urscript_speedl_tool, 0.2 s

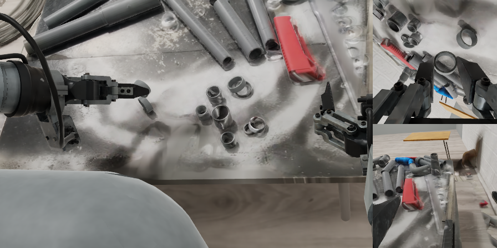R 77 583 412, 0 29 96, 100 3 -1, 101. L -233 636 484, 60 71 37, -78 44 44, 26. Camera 699, -21 82 54, 97 25 0

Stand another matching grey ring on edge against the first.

speedl(in_tool([0.000, 0.000, 0.000, 0.00, 0.00, 0.00]), a=5) # right
rq_move(0) # right
speedl(in_tool([0.028, 0.057, -0.019, -0.16, -0.08, 1.50]), a=5) # left
rq_move(202) # left
